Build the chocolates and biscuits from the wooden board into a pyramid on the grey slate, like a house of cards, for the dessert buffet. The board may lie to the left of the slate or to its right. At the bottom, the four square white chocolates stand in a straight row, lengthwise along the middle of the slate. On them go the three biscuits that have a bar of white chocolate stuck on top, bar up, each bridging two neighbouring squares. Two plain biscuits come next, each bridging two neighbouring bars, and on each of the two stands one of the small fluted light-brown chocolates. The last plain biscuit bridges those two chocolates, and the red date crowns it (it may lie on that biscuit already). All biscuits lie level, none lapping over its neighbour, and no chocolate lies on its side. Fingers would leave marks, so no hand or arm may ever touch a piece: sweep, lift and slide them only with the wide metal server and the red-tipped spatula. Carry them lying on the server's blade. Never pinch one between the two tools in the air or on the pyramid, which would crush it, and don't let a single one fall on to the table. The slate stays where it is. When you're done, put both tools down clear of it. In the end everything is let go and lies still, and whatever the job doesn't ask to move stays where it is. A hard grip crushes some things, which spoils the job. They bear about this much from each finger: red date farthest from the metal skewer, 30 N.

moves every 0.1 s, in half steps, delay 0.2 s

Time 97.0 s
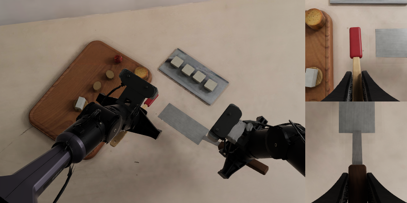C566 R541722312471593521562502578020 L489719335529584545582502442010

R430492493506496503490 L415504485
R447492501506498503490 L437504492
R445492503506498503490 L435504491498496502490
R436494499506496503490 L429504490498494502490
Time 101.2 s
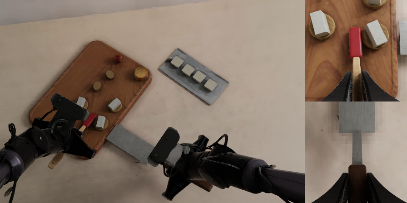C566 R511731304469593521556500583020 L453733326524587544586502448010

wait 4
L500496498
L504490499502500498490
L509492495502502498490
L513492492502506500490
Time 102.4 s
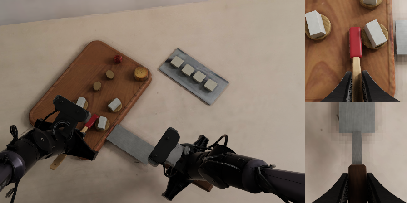C566 R512731304469593521556500583020 L455733325525587543584502446010

L524492485502510500490
L524492487502508500490
L522490489502508498490
L522490489502508498490
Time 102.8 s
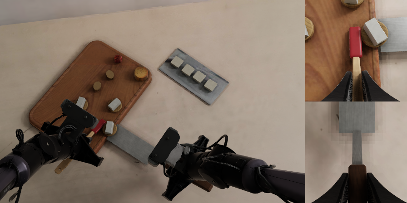C566 R512731304469593521556500583020 L459733322528587542582502442010

L522490489502508498490
L522490489502508498490
L517492490
L515490494
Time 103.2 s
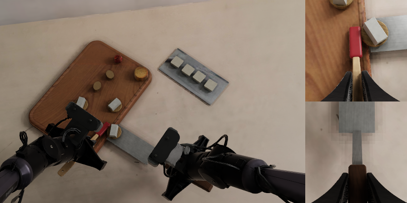C566 R512731304469593521556500583020 L461734320529587541580502440010

R500498500 L506490499
R500496500 L499488504502500500490
R500490500 L495480507502498500490
R500486500 L493474509
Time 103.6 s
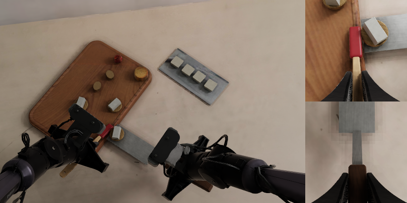C566 R512731304469593521556500583020 L462734320530587540579502439010

R500482500 L495468509
R500478502 L499462510
R498480502 L501468508
R496484503 L501476508
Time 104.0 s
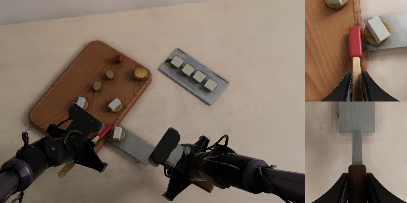C566 R512730304470593520556500583020 L461732320529587540579502439010

R496486503 L501482506
R496488503 L501482508
R496488503 L501482508
R496488503 L501484508
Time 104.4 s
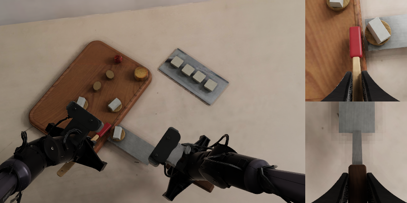C566 R512730304470593520557501582020 L461731320529587540579502439010

R497490504 L501486506
R498494502 L501492504
L502496502
hold
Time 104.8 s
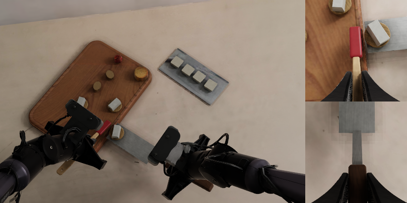C566 R512729304469593521557501582020 L461729321529586541579502439010

hold
hold
R500496500 L500488500
R500490500 L500474500
R503484504 L506454503
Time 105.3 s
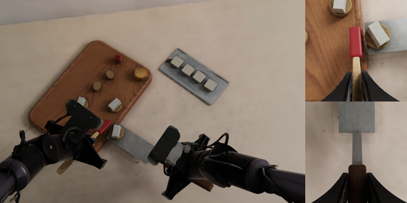C566 R512728304469593521556500583020 L461728321530586541579502439010

R509480509 L509442505
R523482525500502498490 L530446520500500498490
R539484541 L550456531
R533492537 L549474525
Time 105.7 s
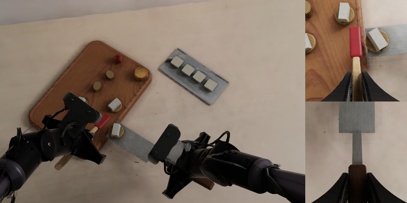C566 R512726305469593521556500583020 L462721322529586542580502439010

R537496539500502500490 L555494527500502500490
R542500546 L562510533500502500490
R551500555500504500490 L573512540
R535500539 L555510529
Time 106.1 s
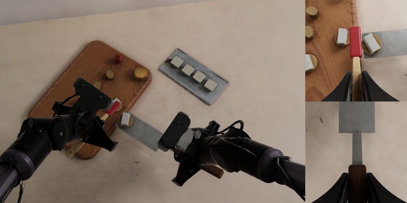C566 R519724313470593522557499582020 L471715329530585543579503439010

R535502541 L554510531502502498490
R540504546498504500490 L562510536
R551506555 L575510544503502496490
R537508539 L559510530
